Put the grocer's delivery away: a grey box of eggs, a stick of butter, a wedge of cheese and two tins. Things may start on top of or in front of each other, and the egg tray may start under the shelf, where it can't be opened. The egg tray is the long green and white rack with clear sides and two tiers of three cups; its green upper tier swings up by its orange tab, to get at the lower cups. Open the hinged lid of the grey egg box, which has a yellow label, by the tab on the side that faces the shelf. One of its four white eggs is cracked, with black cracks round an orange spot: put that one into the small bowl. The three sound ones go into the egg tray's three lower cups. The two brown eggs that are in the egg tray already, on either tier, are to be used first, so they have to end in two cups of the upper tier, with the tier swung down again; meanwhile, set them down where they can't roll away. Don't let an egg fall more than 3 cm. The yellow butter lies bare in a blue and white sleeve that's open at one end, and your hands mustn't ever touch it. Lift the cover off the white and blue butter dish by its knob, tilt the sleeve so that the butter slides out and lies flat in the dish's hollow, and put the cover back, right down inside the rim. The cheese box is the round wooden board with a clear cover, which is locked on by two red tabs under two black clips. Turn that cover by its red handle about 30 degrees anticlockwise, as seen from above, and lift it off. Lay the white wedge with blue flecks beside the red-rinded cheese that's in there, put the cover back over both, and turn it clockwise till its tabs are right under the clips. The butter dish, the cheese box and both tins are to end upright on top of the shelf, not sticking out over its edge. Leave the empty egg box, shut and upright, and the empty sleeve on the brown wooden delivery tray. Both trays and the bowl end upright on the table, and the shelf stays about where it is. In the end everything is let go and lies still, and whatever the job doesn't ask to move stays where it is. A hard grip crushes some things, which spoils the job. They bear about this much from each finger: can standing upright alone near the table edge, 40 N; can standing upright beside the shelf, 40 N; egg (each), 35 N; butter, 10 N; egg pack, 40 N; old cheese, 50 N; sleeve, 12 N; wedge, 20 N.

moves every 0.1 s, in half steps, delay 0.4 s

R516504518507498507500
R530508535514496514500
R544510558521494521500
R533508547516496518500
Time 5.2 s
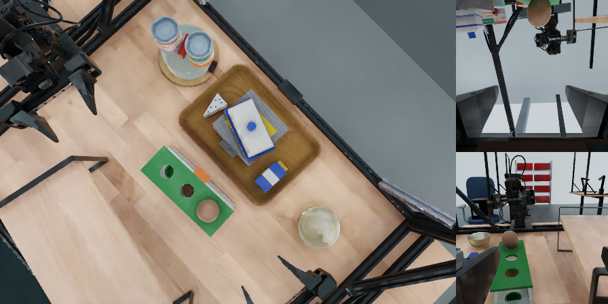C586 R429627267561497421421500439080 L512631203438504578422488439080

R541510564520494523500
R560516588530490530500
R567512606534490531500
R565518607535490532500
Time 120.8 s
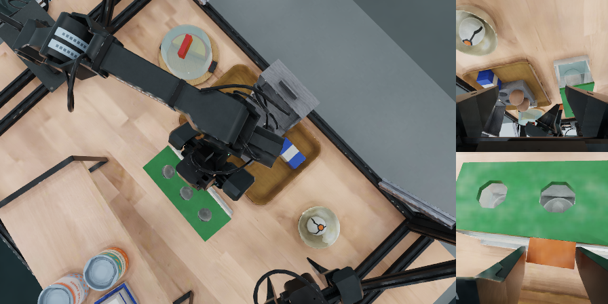C586 R484658244474582450425516565039 L527641201477587544410499457080

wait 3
R500502500501500499515
R500500500501500499515
R500500500500500500511
hold
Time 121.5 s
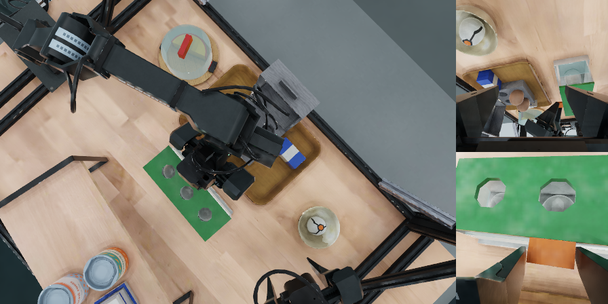C586 R484659244474582450426516565038 L527641201477587544410499457080

hold
hold
hold
R506484511
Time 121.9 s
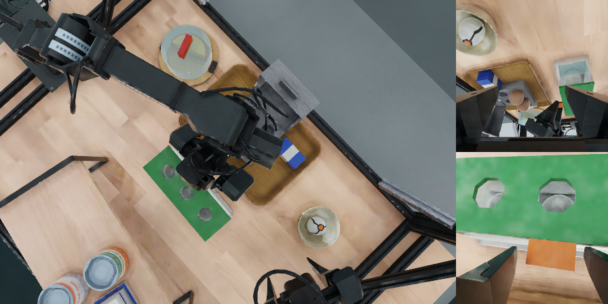C586 R484660244474583450426516565052 L527641201477587544410499457080

R509470520
R517464531507490499500
R520468537514478500500
R531478557525460500500
R541488575534448500500
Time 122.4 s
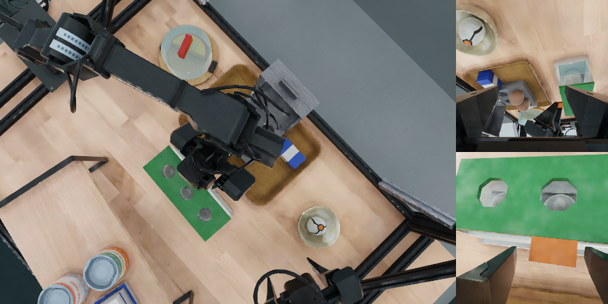C586 R485658245475583450426517565053 L527641201477587544410499457080

R548500585538440499500
R550506583540440497500
R541512572535448499505
R534514562530454499505
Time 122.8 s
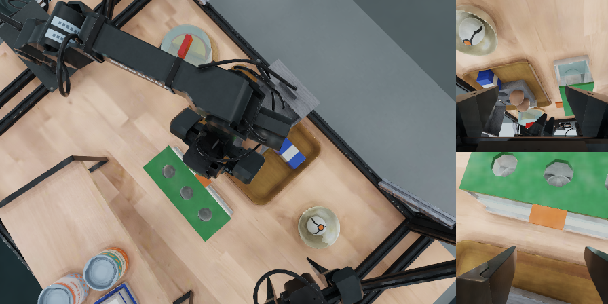C586 R489652254483589457415509552053 L527641201477587544410499457080

R523520540521468499500
R516522524516476499500
R506514508508488500500
R500504503
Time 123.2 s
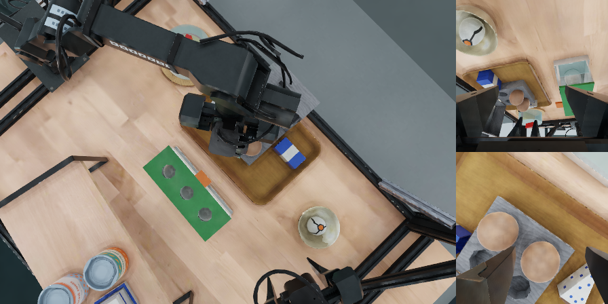C586 R498654270498598478401501517056 L527641201477587544410499457080

hold
hold
hold
hold
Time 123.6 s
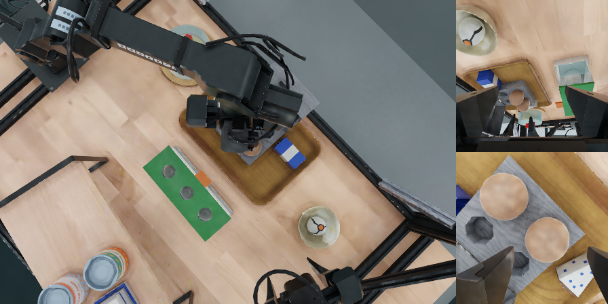C586 R501657274501599487400501503057 L527641201477587544410499457080

R501514501
R503530500497500500500
R501540499
R500542500
R501536499
R500528497
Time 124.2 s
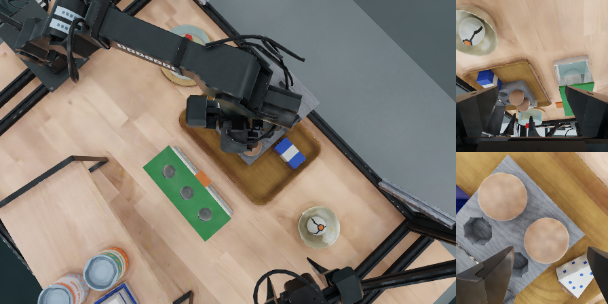C586 R500659274501599487400501503057 L527641201477587544410499457080

R500520500
R500518500
R500508500500500500494
R500504500501500501494
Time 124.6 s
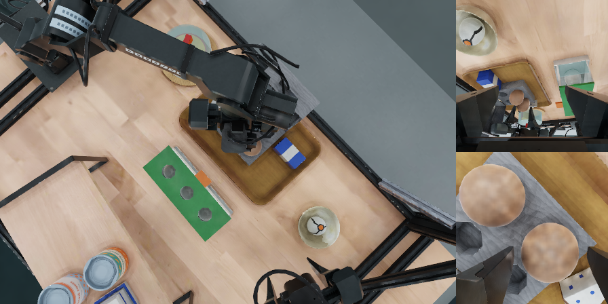C586 R501665274501599486400501503057 L527641201477587544410499457080

R500502500501500501488
R501500501500500500488
R499500499500500500488
R500500500500500500489
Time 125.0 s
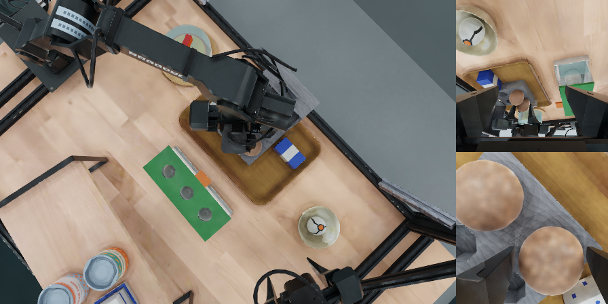C586 R501669274501599486400501503056 L527641201477587544410499457080

R500502500500500500494
R501498499500500500494
R500478500500500500494
R500456500500500500504
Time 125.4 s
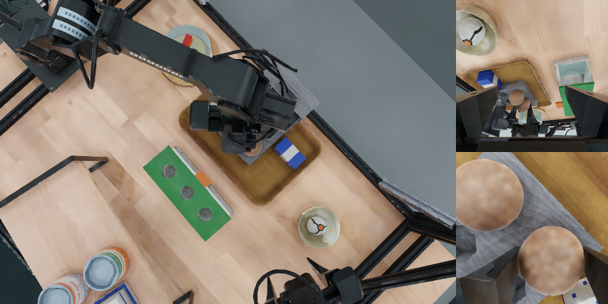C586 R501669274500599487400501503047 L527641201477587544410499457080

R493442496
R487438493
R463444475500502500500
R442446459
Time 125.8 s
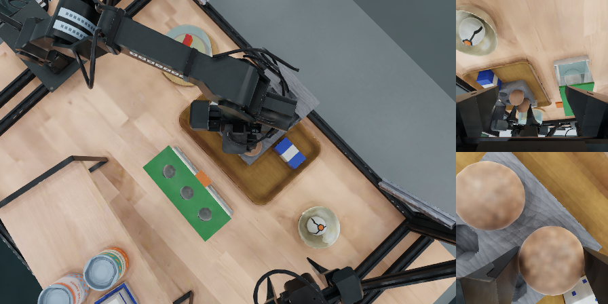C586 R501667274500599487400501503047 L527641201477587544410499457080

R416458442
R405460434499502501500
R401468429
R402474431
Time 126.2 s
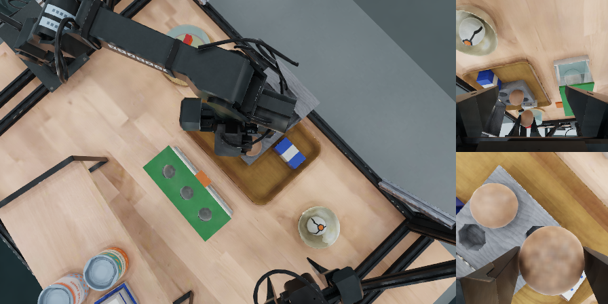C586 R496655271500599487400501504047 L527641201477587544410499457080

R415490441500502500500
R429498449
R456510468
R472520477
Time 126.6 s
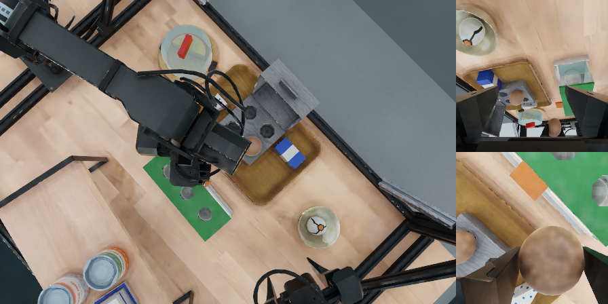C586 R477647258499599486400500506047 L527641201477587544410499457080

R487514490
R494504497
hold
hold
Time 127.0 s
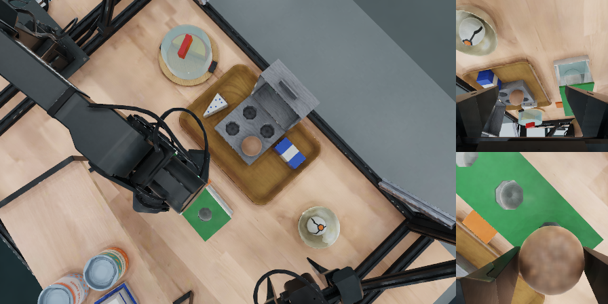C586 R465648248499599486400500507047 L527641201477587544410499457080

hold
R504512501
R508526503
R504528504
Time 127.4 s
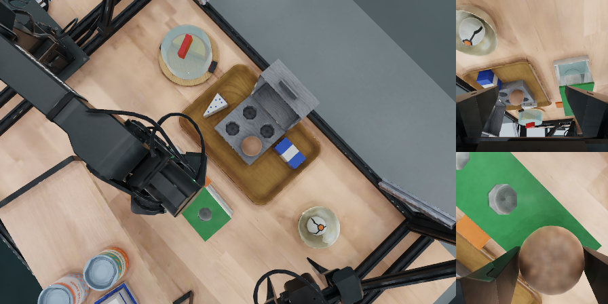C586 R464649248500599486400501507047 L527641201477587544410499457080

R501524501
R497514500500502500514
R500504500500502500511
R500500500500500500507
hold
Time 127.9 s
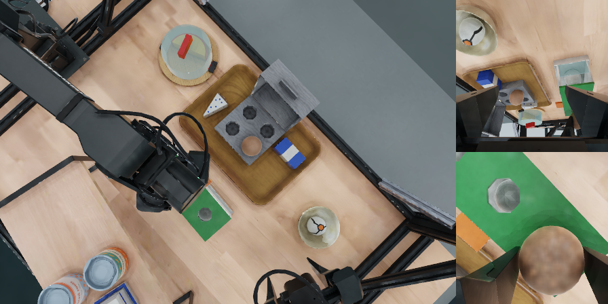C586 R465652248500599486400501506047 L527641201477587544410499457080

hold
hold
R499480501
R499462501
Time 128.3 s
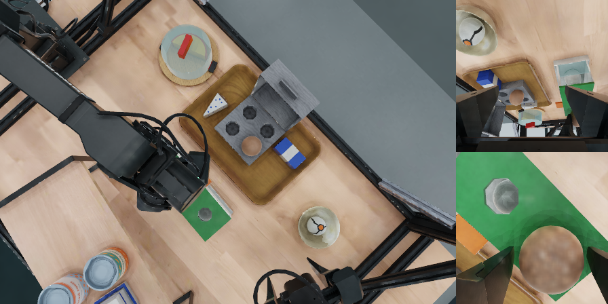C586 R465654248500599486400501507057 L527641201477587544410499457080

R500442500
R499434499
R514446503499488499500
R524464507499474499500
R554486517496456499500
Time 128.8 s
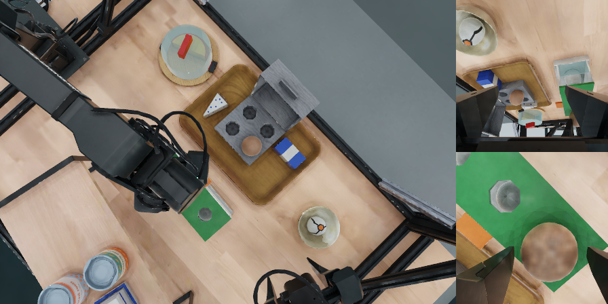C586 R465649248500599486400501507057 L527641201477587544410499457080

R576498522494444497500
R593510528493432496500
R598518530493428496500
R596526528492428497500
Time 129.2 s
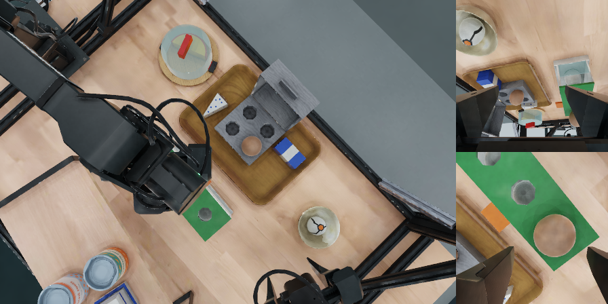C586 R468640249502599485400502495057 L527641201477587544410499457080

R598530530492428497500
R593536528493428496500
R591538528493428496500
R576540522493438496500
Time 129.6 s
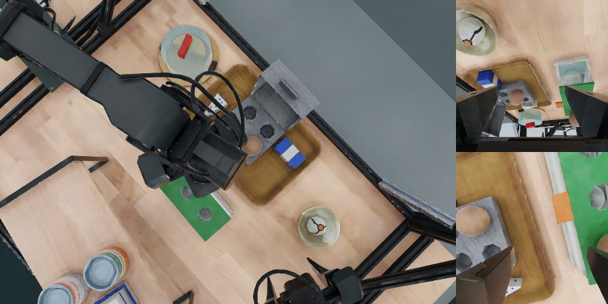C586 R484642254511598484410503456057 L527641201477587544410499457080

R561540518494448497500
R538534510496462499500
R520530506497474497500
R507516501499488499500
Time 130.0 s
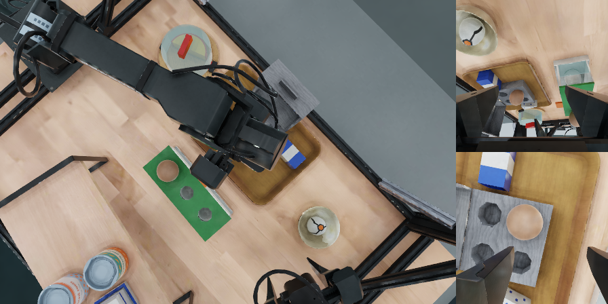C586 R505650260522597489448502415057 L527641201477587544410499457080

R503504500
R501498499
R503500500
hold
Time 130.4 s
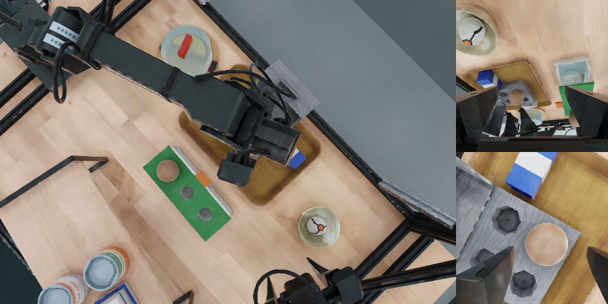C586 R512656262526596492470500405057 L527641201477587544410499457080

hold
hold
hold
R500516500
